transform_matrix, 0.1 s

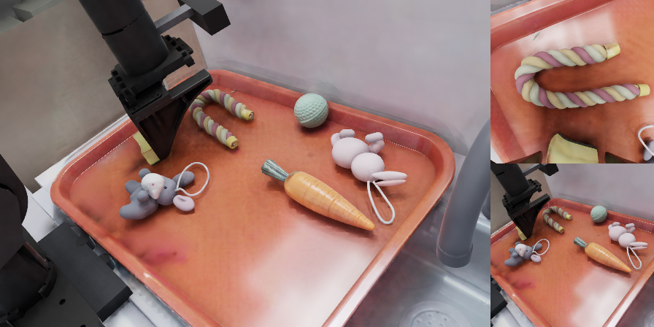R 215 81 27, 10 -6 -99, -31 -95 3, 74. Camera 45 -373 347, 41 63 -66, 69 -69 -24
matrix: 0.945 -0.312 0.098 0.215 -0.307 -0.950 -0.062 0.081 0.112 0.028 -0.993 0.027; gripper: 0.074

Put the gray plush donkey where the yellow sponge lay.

matrix: 0.922 -0.376 0.095 0.197 -0.368 -0.925 -0.089 0.069 0.121 0.047 -0.992 0.093
